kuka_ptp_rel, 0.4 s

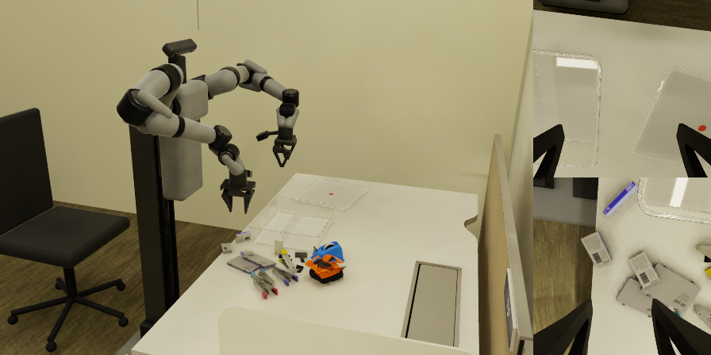R joints -59 76 -82 -139 -6 45 -55, 283 -171 154, -3 6 -100, 99 15 -3, 47. L joints -20 88 -21 -139 -23 -46 -77, 304 220 203, -3 0 -100, -13 99 1, 89. Camera 943 -1638 850, -34 88 -34, 93 36 0

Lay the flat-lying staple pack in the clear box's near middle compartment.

R: PTP_REL {A1 0.92, A2 2.18, A3 -1.72, A4 0.66, A5 -2.18, A6 -8.36, A7 0.28}
R: GRIP(48.3)
L: PTP_REL {A1 -0.46, A2 3.26, A3 -0.36, A4 2.27, A5 -0.40, A6 1.12, A7 3.96}
